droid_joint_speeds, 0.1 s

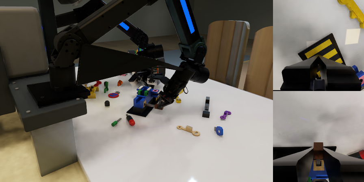R joints -9 147 90 -50 -22 -131, 351 -242 39, -25 43 -87, -89 -46 2, 15. L joints -33 163 129 -42 12 145, 439 -88 28, 3 -28 -96, 0 -96 28, 0. Camera -146 -737 383, 56 74 -37, 79 -61 0

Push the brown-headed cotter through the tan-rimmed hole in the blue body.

[0.00, 0.00, -0.01, 0.02, 0.00, 0.02, 1.00, 0.00, 0.00, 0.00, 0.00, 0.00, 0.00, 1.00]
